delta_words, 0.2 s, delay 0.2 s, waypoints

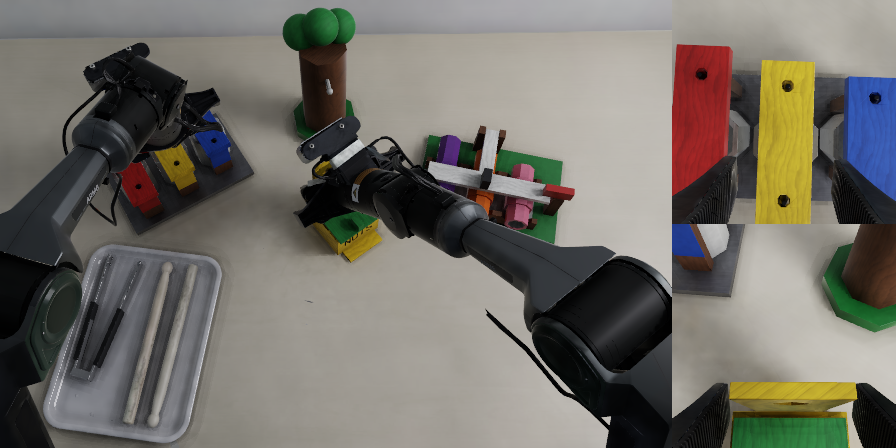R -10 765 417, -40 75 53, 80 0 60, 66. L -240 722 462, -21 92 34, 85 0 53, 51. Camera 856, 0 91 41, 100 0 0

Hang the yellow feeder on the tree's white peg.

R right 0 cw 1 close 36 L down 1 near 1 tipaway 0 open 1
